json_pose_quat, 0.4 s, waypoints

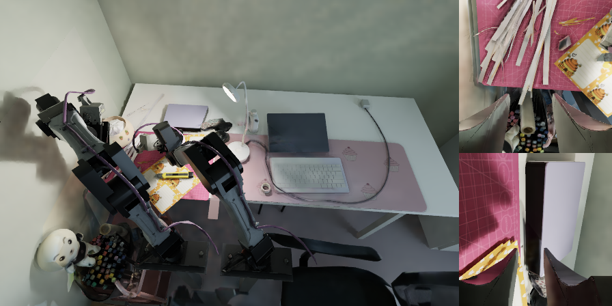R 448 209 49, 75 39 -53, 57 3 82, 26. L 262 400 175, 45 3 -89, 8 -100 1, 43. Camera -163 -49 856, 55 4 -83, 8 -100 1
{"right": {"position": [0.448, 0.209, 0.049], "rotation": [0.201, 0.540, 0.688, 0.441], "gripper": 0.026}, "left": {"position": [0.262, 0.400, 0.175], "rotation": [0.006, -0.972, -0.042, -0.233], "gripper": 0.043}}

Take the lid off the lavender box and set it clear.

{"right": {"position": [0.467, 0.218, 0.052], "rotation": [0.199, 0.530, 0.685, 0.459], "gripper": 0.025}}
